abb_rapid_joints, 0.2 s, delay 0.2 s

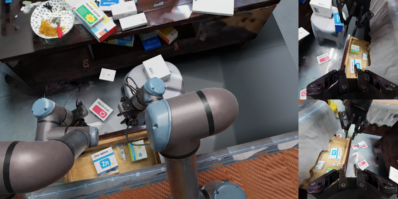R joints 92 -57 129 -160 -59 82, 435 36 381, -5 51 -86, 99 16 4, 33. L joints 77 -62 132 -154 -112 -113, 411 192 386, -16 -34 -93, -96 -16 23, 32. Camera 67 2 1695, 31 -8 -95, -24 -97 0
T_ROB_R: MoveAbsJ [92.2,-57.0,128.9,-160.2,-58.6,82.4], vmax, fine, tool0;
T_ROB_R: g_MoveTo 32.6;
T_ROB_L: MoveAbsJ [77.2,-62.4,131.6,-154.1,-112.2,-112.8], vmax, fine, tool0;
T_ROB_L: g_MoveTo 32.4;

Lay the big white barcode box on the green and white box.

T_ROB_R: MoveAbsJ [84.5,-53.0,116.2,-149.1,-65.5,74.1], vmax, fine, tool0;
T_ROB_R: g_MoveTo 32.5;
T_ROB_L: MoveAbsJ [77.3,-62.3,131.7,-154.3,-112.2,-112.8], vmax, fine, tool0;
T_ROB_L: g_MoveTo 31.7;
